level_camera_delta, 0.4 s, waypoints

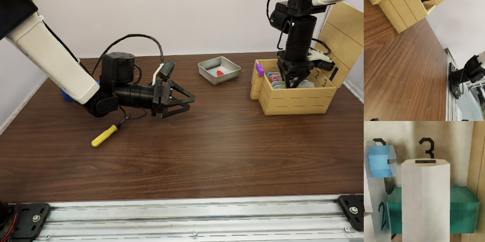R 307 382 586, 7 100 0, 0 0 -100, 25. L 1 359 478, 98 21 3, 19 -82 -54, 63. Camera 454, -2 66 75, 100 3 0

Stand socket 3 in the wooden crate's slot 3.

R500509498501499498475 L500500500499499500499
